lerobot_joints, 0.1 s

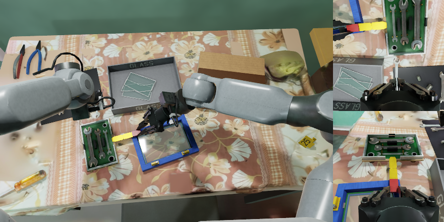R joints 29 60 -83 90 60 -16 -41, 425 117 39, -16 65 -74, 97 24 0, 20. L joints -84 -71 141 -109 2 -18 21, 503 259 124, 29 4 -96, -19 98 -1, 5. Camera 117 26 916, 41 -1 -91, -4 -100 0
{"right_j1.pos": 29.4, "right_j2.pos": 59.8, "right_j3.pos": -82.5, "right_j4.pos": 89.7, "right_j5.pos": 59.6, "right_j6.pos": -15.5, "right_j7.pos": -41.2, "right_grip.pos": 22, "left_j1.pos": -84.4, "left_j2.pos": -70.8, "left_j3.pos": 141.3, "left_j4.pos": -108.5, "left_j5.pos": 1.9, "left_j6.pos": -17.8, "left_j7.pos": 21.0, "left_grip.pos": 5}

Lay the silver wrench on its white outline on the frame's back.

{"right_j1.pos": 29.4, "right_j2.pos": 59.8, "right_j3.pos": -82.5, "right_j4.pos": 89.7, "right_j5.pos": 59.6, "right_j6.pos": -15.5, "right_j7.pos": -41.2, "right_grip.pos": 0, "left_j1.pos": -82.4, "left_j2.pos": -71.3, "left_j3.pos": 140.7, "left_j4.pos": -118.3, "left_j5.pos": 0.5, "left_j6.pos": -6.6, "left_j7.pos": 21.9, "left_grip.pos": 0}
